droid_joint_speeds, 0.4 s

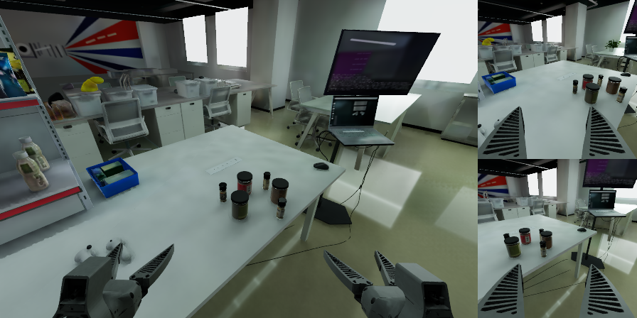R joints -127 4 9 -163 5 -16 6, 348 -268 263, 93 -2 -36, -2 -100 1, 119. L joints 127 -3 -8 -164 -4 16 -7, 354 252 277, 94 -2 -33, -2 -100 -1, 119. Base. Camera 46 26 716, 87 -1 -50, 0 -100 1

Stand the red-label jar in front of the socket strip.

[0.00, 0.00, 0.00, 0.00, 0.00, 0.00, 0.00, 0.01, 0.00, 0.00, 0.00, 0.00, 0.00, 0.00, 0.00, 0.01, 0.036, -0.033, 0.052]
